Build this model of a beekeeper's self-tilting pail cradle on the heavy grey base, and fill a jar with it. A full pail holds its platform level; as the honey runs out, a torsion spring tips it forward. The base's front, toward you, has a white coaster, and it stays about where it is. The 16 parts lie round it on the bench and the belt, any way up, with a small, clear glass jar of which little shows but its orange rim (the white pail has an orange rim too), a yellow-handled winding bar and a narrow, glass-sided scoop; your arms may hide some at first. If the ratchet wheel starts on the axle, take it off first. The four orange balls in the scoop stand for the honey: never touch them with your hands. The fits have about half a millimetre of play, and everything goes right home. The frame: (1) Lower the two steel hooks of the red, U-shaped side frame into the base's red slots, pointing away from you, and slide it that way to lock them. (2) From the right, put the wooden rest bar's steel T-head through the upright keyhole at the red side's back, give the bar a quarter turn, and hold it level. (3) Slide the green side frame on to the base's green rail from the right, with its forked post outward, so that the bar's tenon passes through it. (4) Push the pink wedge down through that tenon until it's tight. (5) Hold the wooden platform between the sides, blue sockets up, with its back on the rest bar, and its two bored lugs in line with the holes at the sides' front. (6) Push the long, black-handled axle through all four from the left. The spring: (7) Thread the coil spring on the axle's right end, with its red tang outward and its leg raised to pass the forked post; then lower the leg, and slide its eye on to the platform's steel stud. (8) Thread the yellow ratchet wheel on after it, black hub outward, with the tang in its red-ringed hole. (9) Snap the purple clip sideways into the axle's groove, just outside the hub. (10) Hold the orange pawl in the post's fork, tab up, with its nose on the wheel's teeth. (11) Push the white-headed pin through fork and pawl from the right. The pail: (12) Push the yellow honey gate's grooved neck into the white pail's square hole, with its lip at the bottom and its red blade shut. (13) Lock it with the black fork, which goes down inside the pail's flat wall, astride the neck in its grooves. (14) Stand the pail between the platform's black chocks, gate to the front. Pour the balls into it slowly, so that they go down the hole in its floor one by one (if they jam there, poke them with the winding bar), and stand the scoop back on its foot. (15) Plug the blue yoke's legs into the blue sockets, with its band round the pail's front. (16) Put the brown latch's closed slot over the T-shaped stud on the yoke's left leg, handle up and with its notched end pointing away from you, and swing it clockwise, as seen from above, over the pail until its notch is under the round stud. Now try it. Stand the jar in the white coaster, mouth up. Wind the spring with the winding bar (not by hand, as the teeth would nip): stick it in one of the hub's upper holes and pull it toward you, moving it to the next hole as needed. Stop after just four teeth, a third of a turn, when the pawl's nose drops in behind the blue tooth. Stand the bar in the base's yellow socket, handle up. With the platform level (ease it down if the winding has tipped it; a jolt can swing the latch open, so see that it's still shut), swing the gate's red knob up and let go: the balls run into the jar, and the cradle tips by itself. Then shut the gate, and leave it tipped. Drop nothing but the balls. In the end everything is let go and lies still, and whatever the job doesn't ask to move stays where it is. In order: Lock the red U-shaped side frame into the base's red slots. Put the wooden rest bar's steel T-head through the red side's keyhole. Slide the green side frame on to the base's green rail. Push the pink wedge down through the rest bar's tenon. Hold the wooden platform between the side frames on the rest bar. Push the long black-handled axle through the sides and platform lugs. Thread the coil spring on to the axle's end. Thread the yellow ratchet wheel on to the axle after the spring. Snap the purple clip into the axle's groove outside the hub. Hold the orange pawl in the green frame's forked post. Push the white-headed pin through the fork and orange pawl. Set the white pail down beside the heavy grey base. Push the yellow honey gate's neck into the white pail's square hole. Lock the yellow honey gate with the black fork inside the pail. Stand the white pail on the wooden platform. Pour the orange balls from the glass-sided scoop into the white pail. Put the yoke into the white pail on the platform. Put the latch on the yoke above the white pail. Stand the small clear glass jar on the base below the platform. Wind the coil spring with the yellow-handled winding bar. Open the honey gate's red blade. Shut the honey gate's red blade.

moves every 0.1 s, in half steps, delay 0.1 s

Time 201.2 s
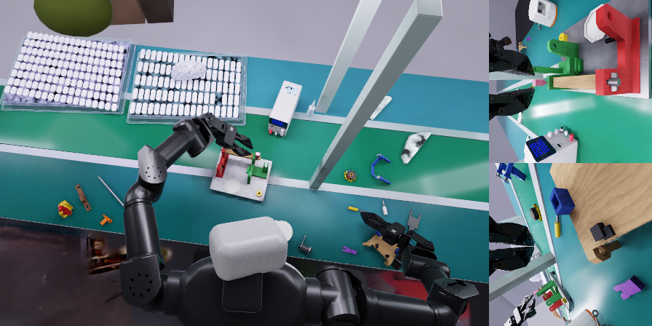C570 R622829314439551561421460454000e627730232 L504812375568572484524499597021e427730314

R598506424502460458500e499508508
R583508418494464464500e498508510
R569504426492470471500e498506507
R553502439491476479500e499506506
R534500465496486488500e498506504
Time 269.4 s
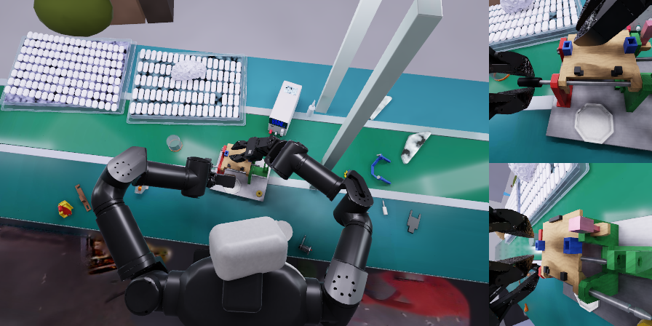C570 R482813375432571517478502403030e579744301 L458827365502586551482550415018e409709312

L519500495
L517500496
L517500496
L519500495
L521500494
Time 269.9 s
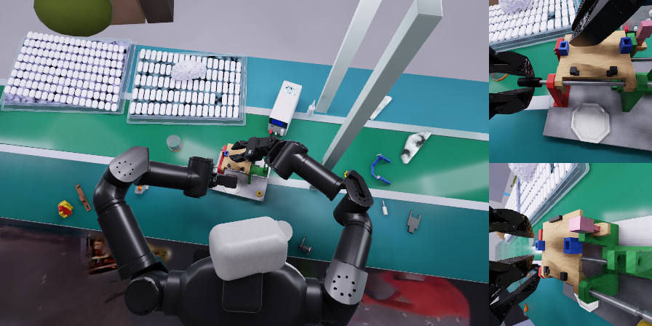C570 R482813375432571517478502403030e579744301 L459827364502586551482550415018e410710312

L519500495
L517500496
L517500496
L519500495
L519500495
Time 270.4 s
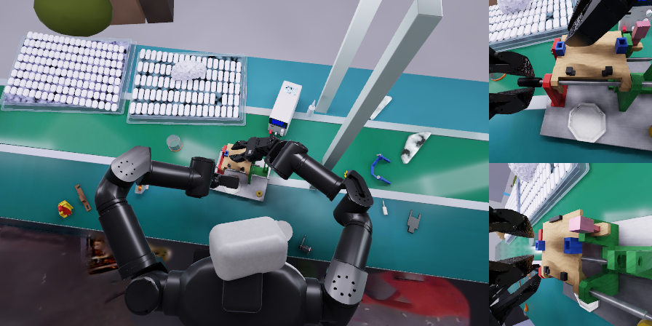C570 R482813375432571517478502403030e579744301 L461827364502586551482550415018e411710313

L516500495
L513500497
L510500497
L510500497
L510500497
L510500497
L510500497
L509500498
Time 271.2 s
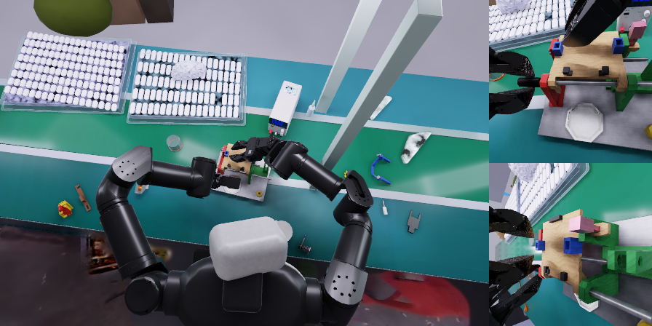C570 R482813375432571517478502403030e579744301 L462827364502586551482550415018e412710313

L506500498
hold
hold
R509494495499502498500
R517488489496502495500
R521482488496502495500
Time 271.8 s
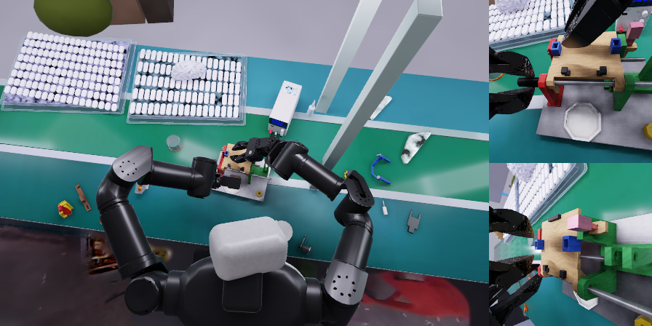C570 R484813373434573517477501403030e581743301 L463827364502586550482550415018e412710313

R518478488497502497500
R520480489496502495500
R518480488498502494500
R518480488498502494500
R515484490
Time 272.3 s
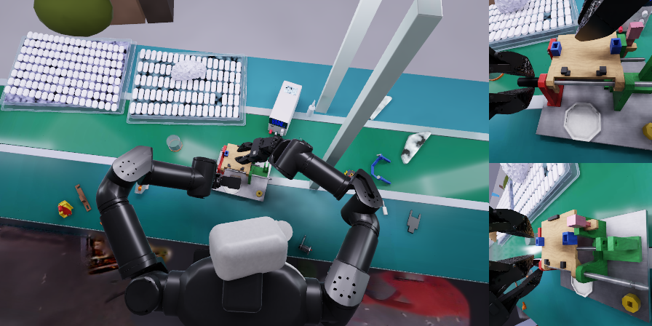C570 R489809370437577515475499403030e585739301 L463827364503586550482550415018e412710313

R517484492497500497500
R520484486495502494500
R519482485495502494500
R517480486496500495500
R520482486496502495500
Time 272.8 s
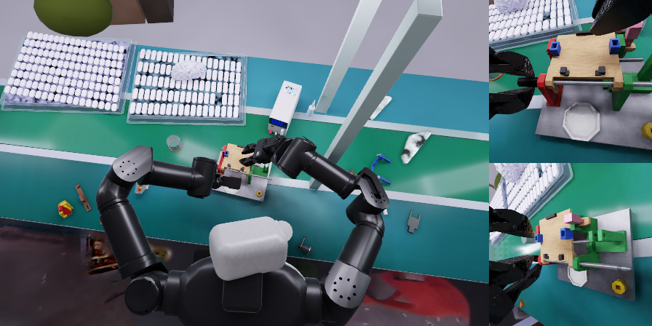C570 R494805366441580513474496404030e588736301 L463827363503586550482550415018e412710313

R520482486495502494500
R517482486495500494500
R515484490498500494500
R516488487498502494500
R517488483495502494500
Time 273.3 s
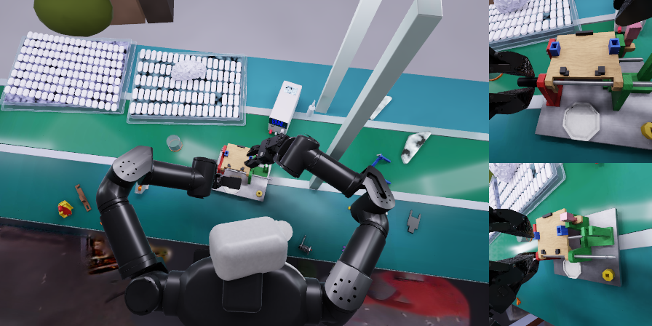C570 R499802363446584510472493404030e590733301 L463827363503586550482550415018e412710313

R519486482495500494500
R520486484495500494500
R519486482495500494500
R519486482495502494500
R517486483497502493500
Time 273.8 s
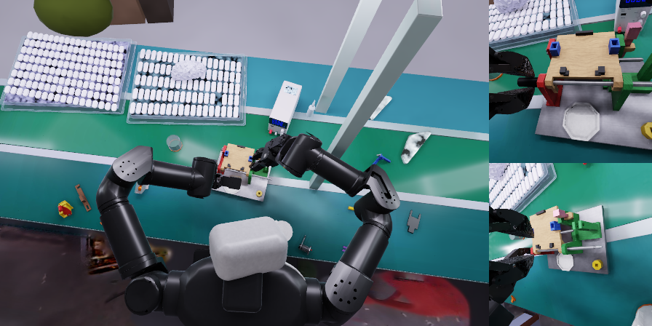C570 R505799358451587506470490405030e591730301 L463827363503586550482550415018e412710313

R516488487498500494500
R514490486495500494500
R519494482494500492500
R518496478494500492500
R517496476495500491500
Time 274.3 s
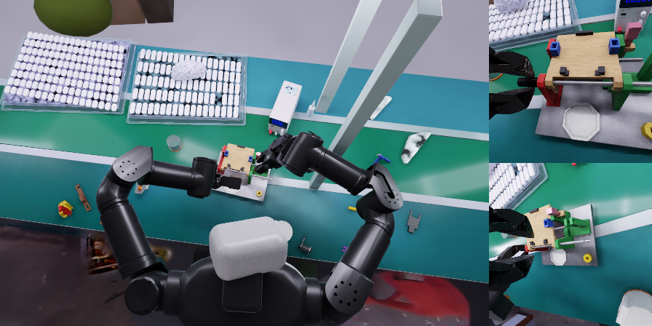C570 R509797353457590502469488406030e592726302 L463827363503586550482550415018e412710313

R519494479495500491500e505472503
R516492479495500494500e505468503
R523494484495500491500
R520498484497500493500
R515498480497500493500
